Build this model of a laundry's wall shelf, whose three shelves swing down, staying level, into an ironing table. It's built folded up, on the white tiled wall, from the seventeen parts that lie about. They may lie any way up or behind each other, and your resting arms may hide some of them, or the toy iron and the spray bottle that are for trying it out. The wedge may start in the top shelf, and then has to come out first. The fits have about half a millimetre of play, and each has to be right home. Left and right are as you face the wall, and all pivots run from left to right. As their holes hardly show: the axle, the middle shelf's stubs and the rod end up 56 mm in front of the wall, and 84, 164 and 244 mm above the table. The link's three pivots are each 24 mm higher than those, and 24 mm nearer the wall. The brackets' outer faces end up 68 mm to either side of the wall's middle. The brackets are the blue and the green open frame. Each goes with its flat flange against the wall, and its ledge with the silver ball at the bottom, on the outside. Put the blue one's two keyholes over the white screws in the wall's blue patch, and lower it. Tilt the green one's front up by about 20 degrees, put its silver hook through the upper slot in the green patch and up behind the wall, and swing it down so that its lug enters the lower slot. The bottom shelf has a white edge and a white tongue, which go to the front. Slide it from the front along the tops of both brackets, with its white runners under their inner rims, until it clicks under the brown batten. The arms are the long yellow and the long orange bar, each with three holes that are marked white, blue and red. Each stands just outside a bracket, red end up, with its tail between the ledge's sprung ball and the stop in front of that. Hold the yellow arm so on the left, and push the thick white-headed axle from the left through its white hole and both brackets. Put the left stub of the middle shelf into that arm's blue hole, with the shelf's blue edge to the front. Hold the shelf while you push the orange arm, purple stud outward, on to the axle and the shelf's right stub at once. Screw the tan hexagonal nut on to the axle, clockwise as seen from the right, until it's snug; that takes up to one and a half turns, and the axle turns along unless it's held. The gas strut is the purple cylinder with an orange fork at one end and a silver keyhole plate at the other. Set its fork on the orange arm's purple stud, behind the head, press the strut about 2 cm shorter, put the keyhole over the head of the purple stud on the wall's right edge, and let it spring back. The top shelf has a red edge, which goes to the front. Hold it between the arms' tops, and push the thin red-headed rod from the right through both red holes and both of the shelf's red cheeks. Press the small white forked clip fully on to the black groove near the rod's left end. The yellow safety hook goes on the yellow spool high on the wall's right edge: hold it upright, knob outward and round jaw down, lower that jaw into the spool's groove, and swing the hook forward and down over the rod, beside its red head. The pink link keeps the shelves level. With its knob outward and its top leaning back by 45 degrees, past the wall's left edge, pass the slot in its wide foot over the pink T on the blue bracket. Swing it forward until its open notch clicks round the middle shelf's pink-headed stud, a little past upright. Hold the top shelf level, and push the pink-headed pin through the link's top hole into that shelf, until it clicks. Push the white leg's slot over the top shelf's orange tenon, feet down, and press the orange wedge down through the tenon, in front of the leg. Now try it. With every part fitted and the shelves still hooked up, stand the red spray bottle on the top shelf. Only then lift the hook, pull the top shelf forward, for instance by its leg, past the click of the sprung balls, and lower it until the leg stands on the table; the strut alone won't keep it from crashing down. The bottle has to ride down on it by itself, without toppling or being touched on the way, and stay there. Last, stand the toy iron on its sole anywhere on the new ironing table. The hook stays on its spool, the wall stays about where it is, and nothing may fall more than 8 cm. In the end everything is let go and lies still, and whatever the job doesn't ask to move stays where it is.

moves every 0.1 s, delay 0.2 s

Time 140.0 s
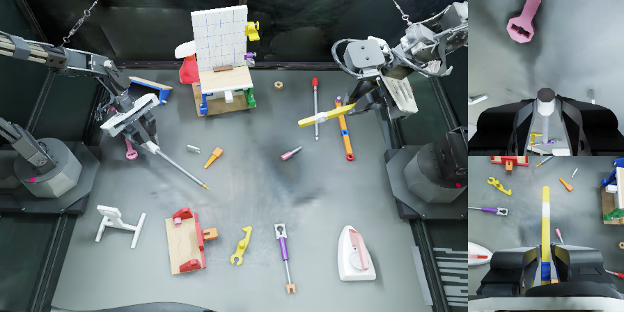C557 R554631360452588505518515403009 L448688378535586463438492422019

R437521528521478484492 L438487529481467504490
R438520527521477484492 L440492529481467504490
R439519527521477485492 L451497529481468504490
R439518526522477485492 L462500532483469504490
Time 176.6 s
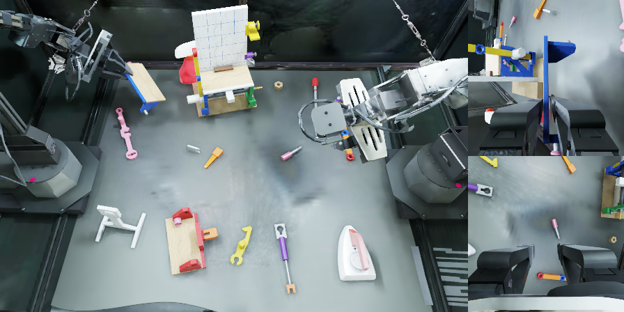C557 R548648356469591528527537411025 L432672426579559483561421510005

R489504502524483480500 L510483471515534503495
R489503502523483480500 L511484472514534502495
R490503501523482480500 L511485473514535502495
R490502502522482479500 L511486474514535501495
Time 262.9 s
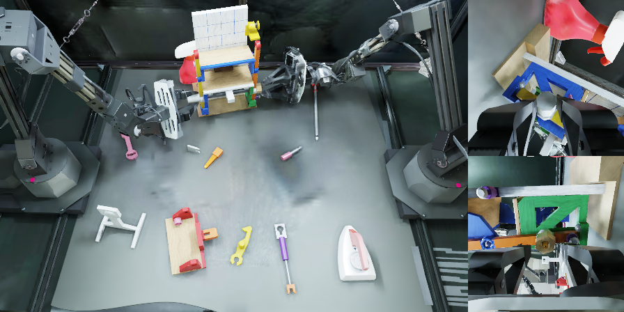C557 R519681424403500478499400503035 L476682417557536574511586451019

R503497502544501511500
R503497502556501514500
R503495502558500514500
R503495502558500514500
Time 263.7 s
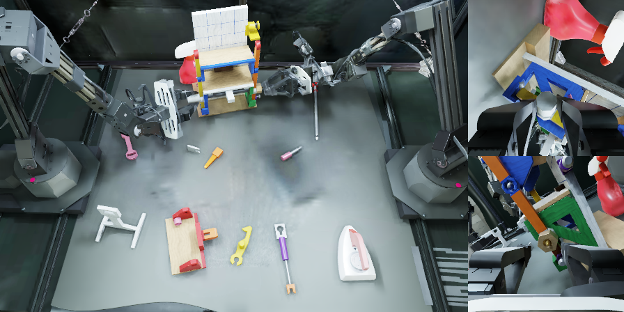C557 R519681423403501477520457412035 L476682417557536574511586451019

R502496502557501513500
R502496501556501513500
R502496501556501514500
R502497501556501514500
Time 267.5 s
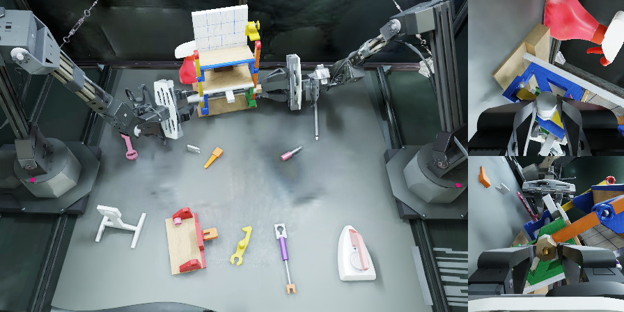C557 R516681422402502480512583446025 L475682417556536575511586451019

R499499499444499486490
R499499499444499486490
R498499499443499486490
R497500498443499487490
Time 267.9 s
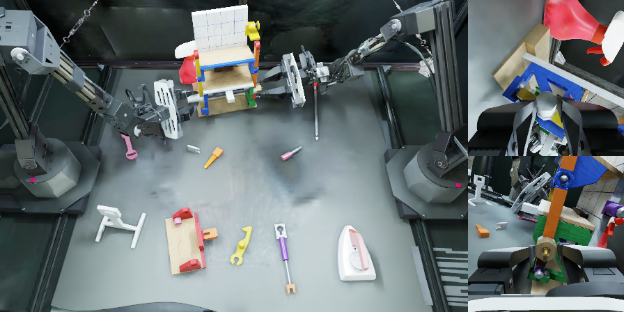C557 R516680423402502480520520404025 L475682417556535575511586451019

R497499498444499487490
R497500498444499487490
R497499498444499488490
R498499498444499488490
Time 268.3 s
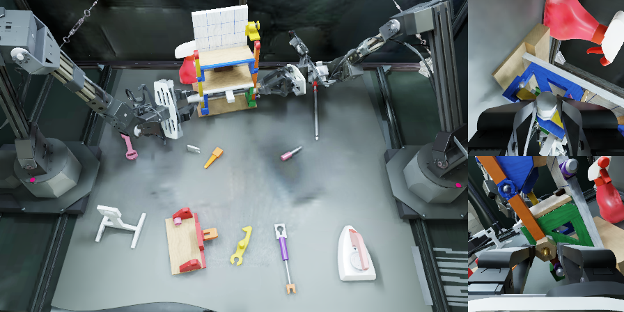C557 R516680423402502480516445418025 L475682417556535575511586451019

R498499498444499488490
R499499498444499487490
R499499498466499493490
R497499498488499498490
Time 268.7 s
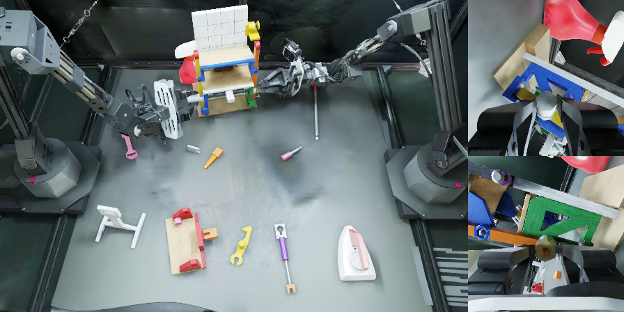C557 R516681424402501480503402481025 L476682417556535575511586451019

R495498497
R495499497
R500500500500500500490
hold
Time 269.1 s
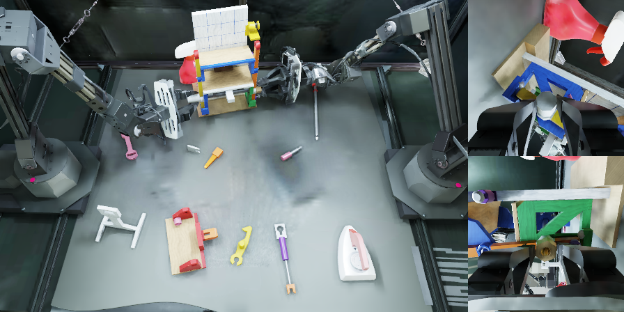C557 R515681424402501480499400502025 L476682417556535575511586451019

hold
hold
hold
hold
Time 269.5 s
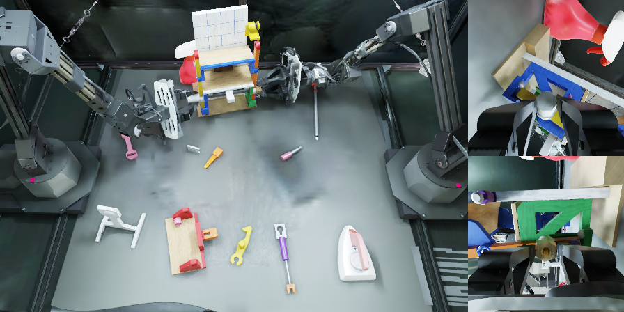C557 R515681424402501480499400503025 L476682417556535575511586451019

hold
hold
R500500499501500500514
R500500499501500500511
R500500500500500500509
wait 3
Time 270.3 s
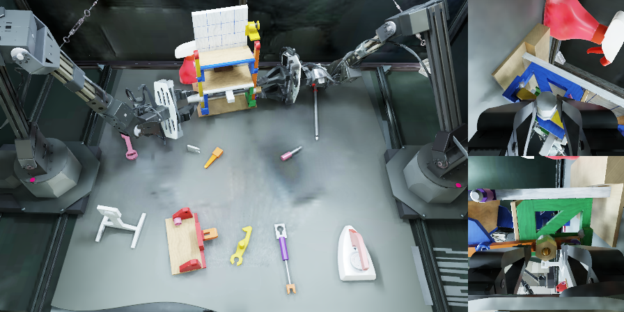C557 R515681424402501480499400502034 L476682417556535575511586451019

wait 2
R507500503
R513500504
R516499505
R514498507
R509498505
R505497503
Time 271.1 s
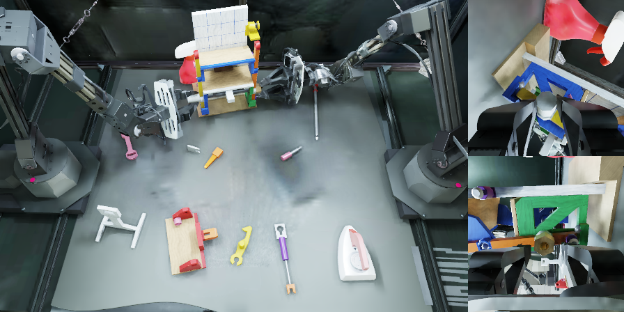C557 R518682424402501479498400503035 L476682417556535575511586451019

R504497502523500506500
R503496503545500511500
R503496503556501514500
R503495504558501514500
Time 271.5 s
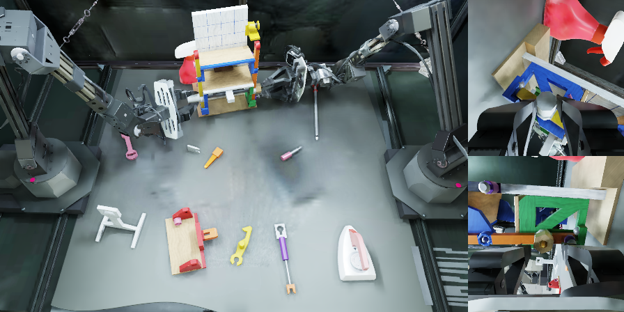C557 R519682424402501479502401485035 L476682417556535575511586451019

R503494504558501515500
R503493504558500515500
R503494503557500514500
R503493503558500514500
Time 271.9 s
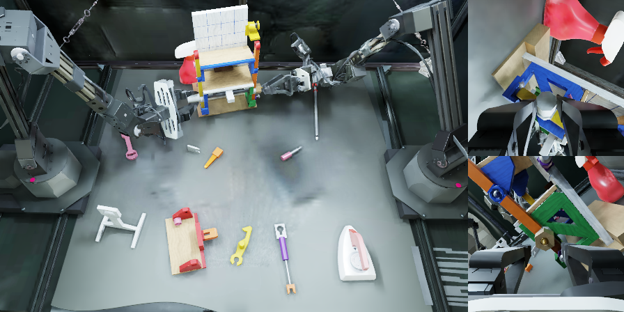C557 R519682423402501479517440422035 L476682417556535575511586451019

R503494504558500514500
R503495503557501514500
R502495503557501514500
R502495503557501514500
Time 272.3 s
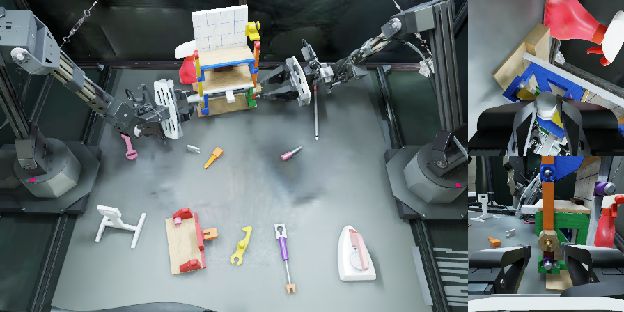C557 R519681423402501478522515404035 L476682417556535575511586451019

R502495502557500514500
R502496502556500514500
R502496502556500514500
R502497502556500514500
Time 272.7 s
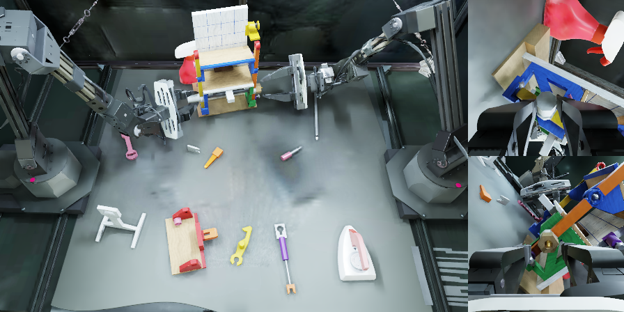C557 R520681423402501478514581443035 L476682417556535575511586451019

R501498501534501508500
R499499500511501502500
R497499500
R494498498
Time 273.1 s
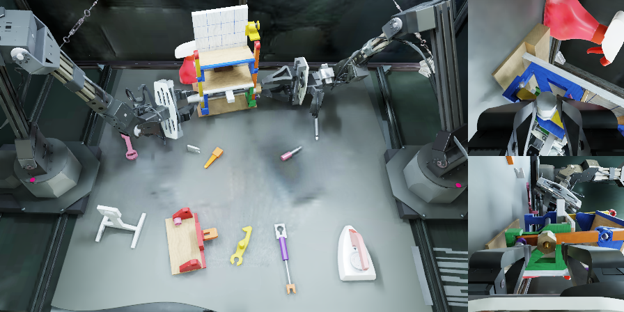C557 R520681423402502478502600499035 L476682417556535575511586451019

R493498497
R492498498
R492498499
R494497500
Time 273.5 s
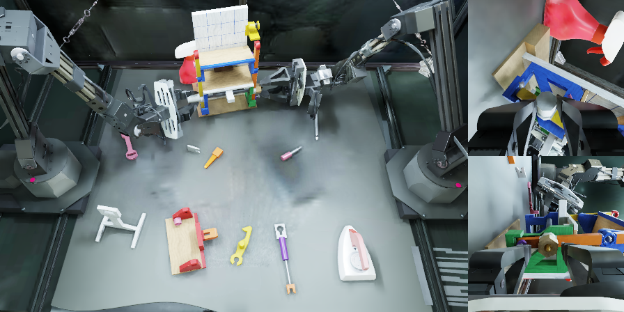C557 R518682422402502479503600499035 L476682417556535575511586451019

R496497501
R498497502
R499497502
R499497502
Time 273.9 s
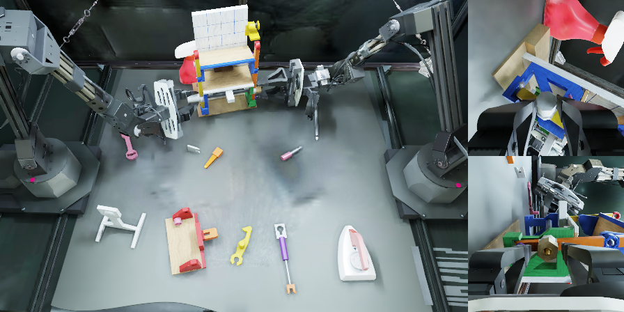C557 R516682422402502479503600499035 L476682417556535575511586451019

R499497502
R499498501
hold
hold
R500499500500500501465
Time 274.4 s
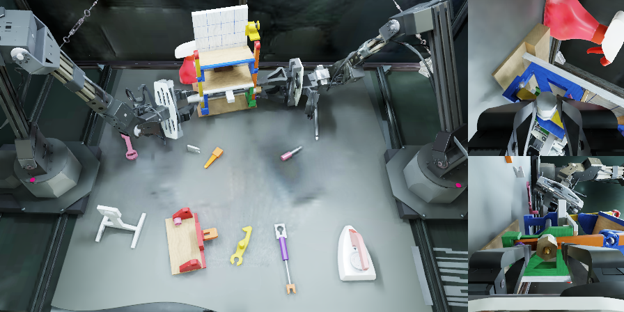C557 R516681422402502479503600498035 L476682417556535575511586451019

R500499500500500501465
R500500500500500500477
R500500500500500500477
R500500500500500500477
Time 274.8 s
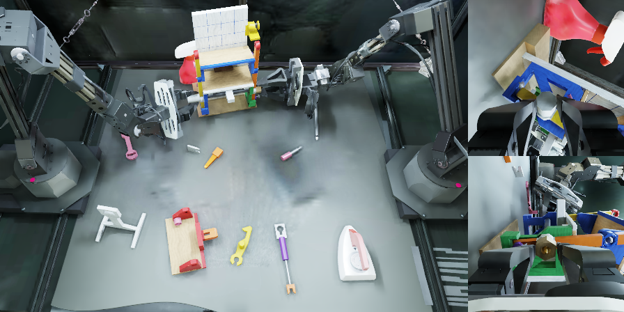C557 R516681422402502479502600498024 L476682417556536575511586451019

hold
R500500499478500495490
R499500499457500490490
R499500500445500487490
R499500500444500486490
R500500500444500486490
R500500500500500500490
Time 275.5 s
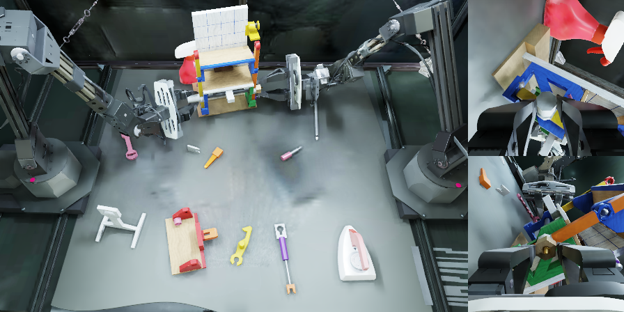C557 R516681422402501479512583446024 L475682417556536575511586451019

R500500500500500500490
R500500500496500499490
R500500500492500498490
hold
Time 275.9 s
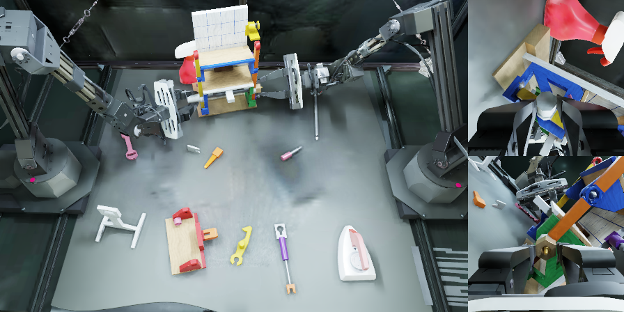C557 R516681423402501479516568429024 L475682417556536575511586450019

hold
hold
R500500500500500500514 L501500500500500499517
R500500500500500500510 L500500500500500499517
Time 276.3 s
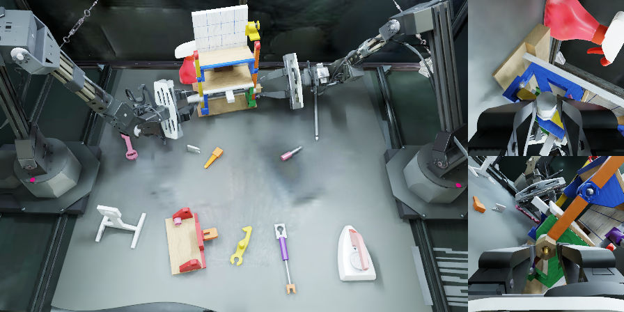C557 R516681422402501479517565426024 L475682417556536575511586450019

R500500500500500500508 L500500500500500499514
hold
L499502500
L499502500
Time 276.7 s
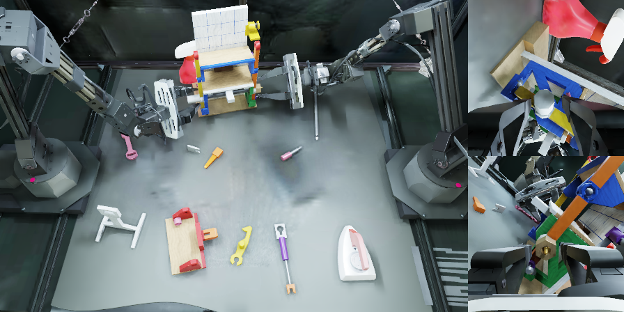C557 R516681423402501479517565425033 L476682417557535574511586451035

hold
hold
hold
R509500503500500500507
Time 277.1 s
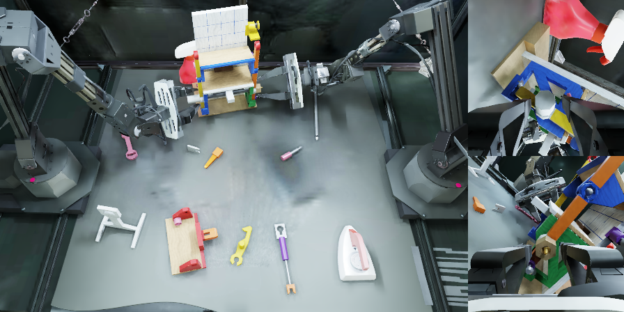C557 R516681423402501479517565425033 L476682417557535574512586451035

R519501505500500500507
R525495501501499500500
R528490498
R515474477503496502500
R502462459505492503500
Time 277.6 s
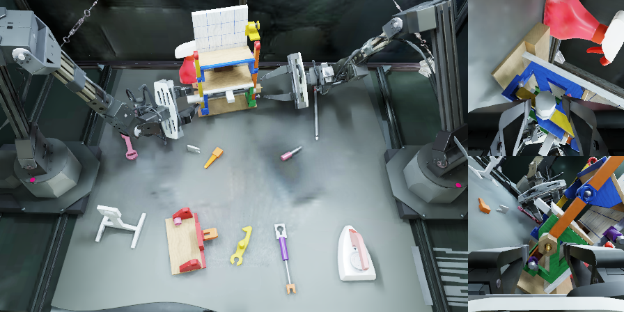C557 R520680422403501477518565426039 L476682417557535575512586451035

R494454445507489504500
R492454438507487504500
R494456436508487505500
R496457437508487506500
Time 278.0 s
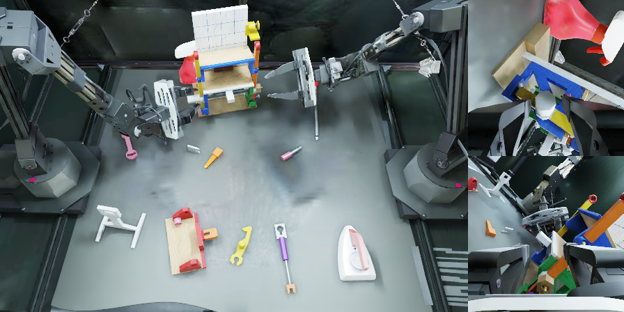C557 R521667410405499469521570432039 L476682417557535575512586451035

R496458437507488506500
R495459438507489506500
R482469469498504498500
R471480500489519491500
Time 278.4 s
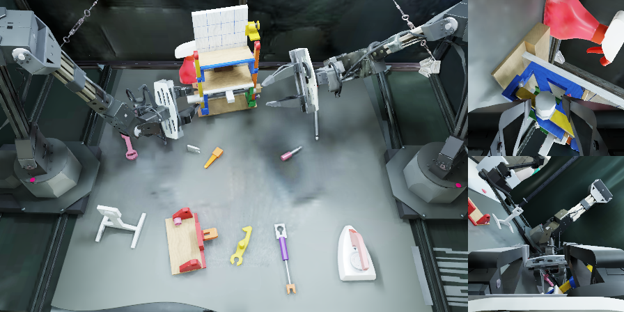C557 R518651388411496454526579444039 L476682417557535575512586451035

R469489520482527487500
R472492524479528487500
R477496523476527488500
R481498521475526488500
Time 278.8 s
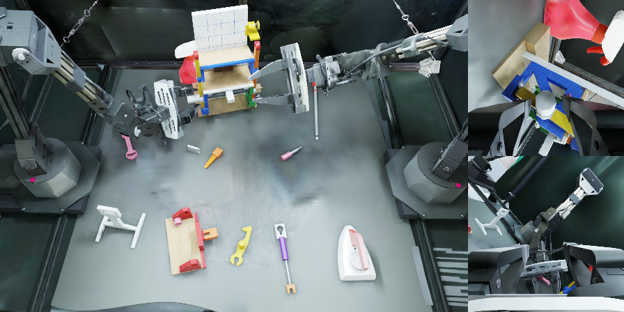C557 R508642386404500473520569430039 L476682417557535575512586451035

R486503518473524489500
R489507516472523489500
R492510511471521490500
R494511508471520490500
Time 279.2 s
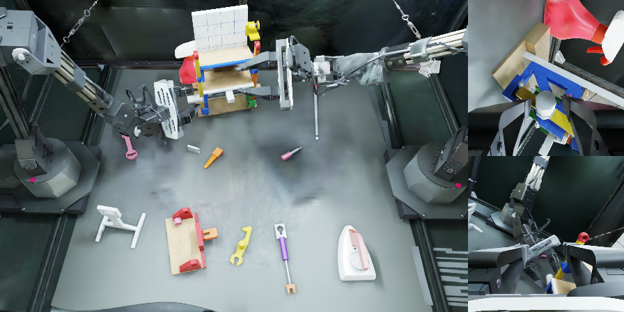C557 R502642393401510502502541409039 L476682417557535575512586451035

R497516502471518489500
R499519499471518489500
R501522494471517488500 L495496493
R502524490470517488500 L489493485
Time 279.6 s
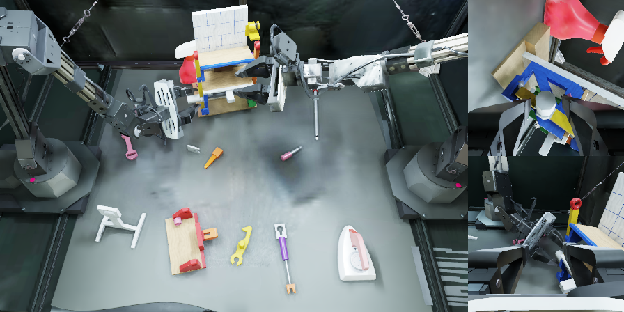C557 R500648396406527520481506402039 L476682417557535575512586451035

R505526485470516487500 L485486476501499501500
R506528481470515487500 L483482472
R509529476471514486500 L491476472503495503500
R510530472472514485500 L499471474504491504500
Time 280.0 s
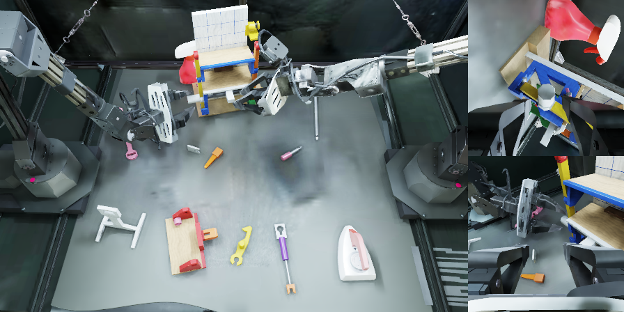C557 R502658392416549524459474412039 L472680411556535575511586451035

R512531468472514483500 L518461477505485506500
R514533464473512482500 L534451480506482506500
R517532461473512481500 L546447488507479507500
R519530458472512480500 L551448495507479508500
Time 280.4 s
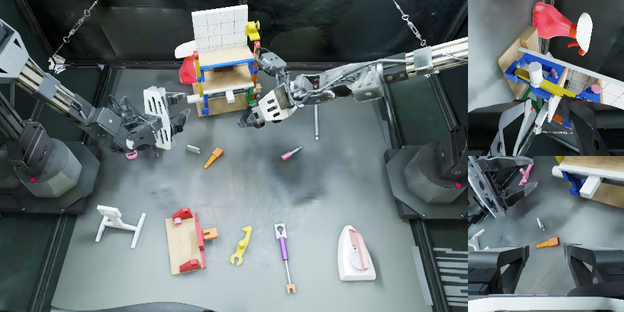C557 R507668381430570517438453437039 L473669402543534584509591459035

R520527454473511479500 L549456507507480507500
R522524451473510478500 L545463515506482506500
R524519449474510477500 L532476525505486504500
R525516448474509476500 L520487532504489503500
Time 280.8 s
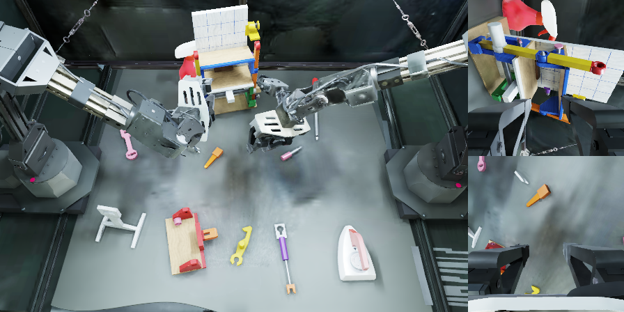C557 R514677366450586498419452466039 L489654400519529594506595470035

R527511447474508475500 L511494531502493501500
R528507446474508475500 L507496527501497499500
R528501446476507475500 L504495517
R527498446477505474500 L504493508
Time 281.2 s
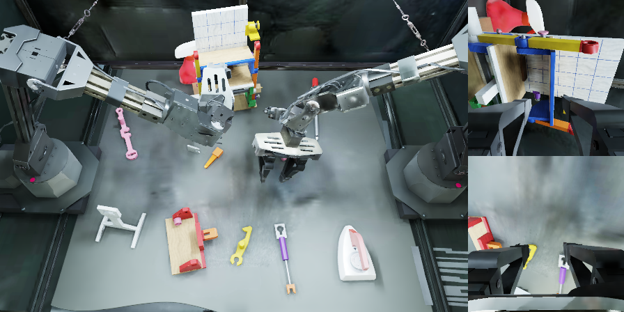C557 R523681347473592473405469492039 L495652409505526596505596474035

R515508450484498480500 L504492504
R503520455492493486500 L504492503
R498526464497491490500 L504492503
R498526471499491492500 L504492503
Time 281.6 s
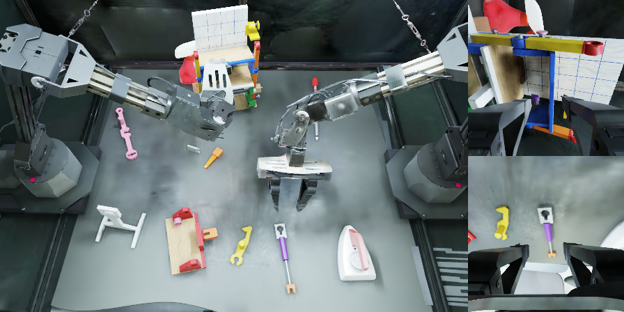C557 R529682329494587452400494502039 L495652411505526596505596474035

R499524482500494495500 L503494502
R500521487500497498500 L502496502
R501514493 L501497502
R501509497 L500498501
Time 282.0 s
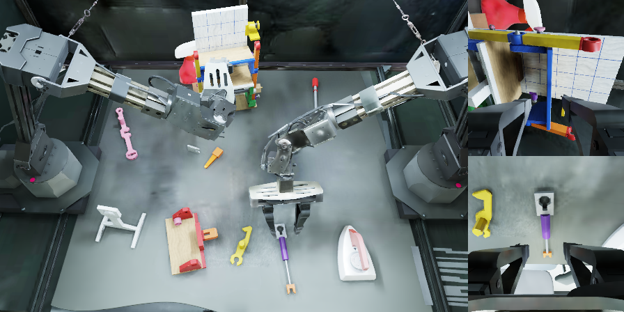C557 R528690319504586450400502494039 L496651412506526596506596474035

R503506500
R503506501
R503505501
R504505500
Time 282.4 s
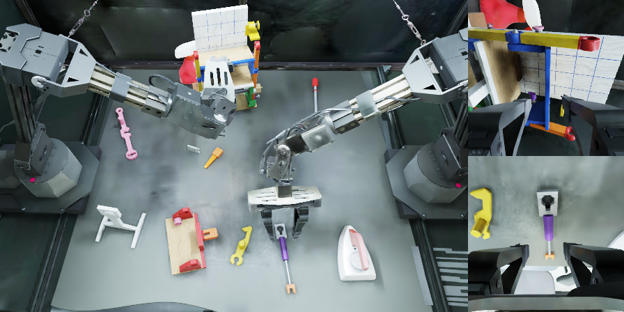C557 R528691318504586450400501494039 L496651412506526597506596474035

R503503500
R502503501
R502502501
hold
